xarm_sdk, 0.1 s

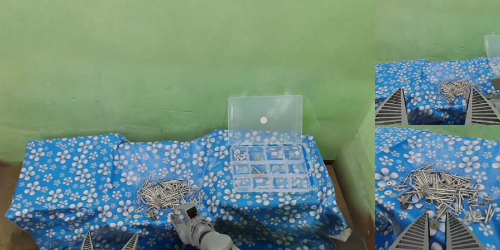R 503 94 27, 64 40 -65, 52 -85 0, 31. L 329 259 260, 92 0 -40, -1 -100 -2, 119. Camera -11 41 1098, 66 1 -75, 0 -100 -2
right.set_servo_cartesian([503.0, 94.1, 26.6, -179.6, -49.2, 31.3])
right.set_gripper_position(222)
left.set_servo_cartesian([329.4, 259.2, 260.2, -177.5, -66.3, -2.9])
left.set_gripper_position(844)

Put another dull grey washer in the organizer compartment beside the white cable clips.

right.set_servo_cartesian([507.5, 101.2, 25.7, -179.1, -49.7, 31.0])
right.set_gripper_position(219)
left.set_gripper_position(843)
